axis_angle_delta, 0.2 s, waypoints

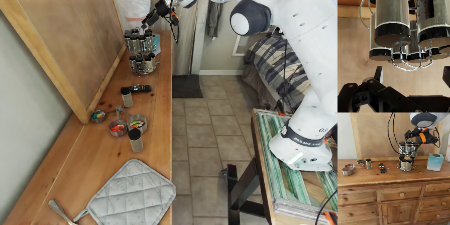R 771 -416 268, 77 30 -56, -35 94 2, 87. Camera 392 511 545, 18 -70 -69, -97 -24 -1

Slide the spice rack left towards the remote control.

position: 1.1 0.5 -1.1; rotation: -0.62 -0.15 -0.77 1.3
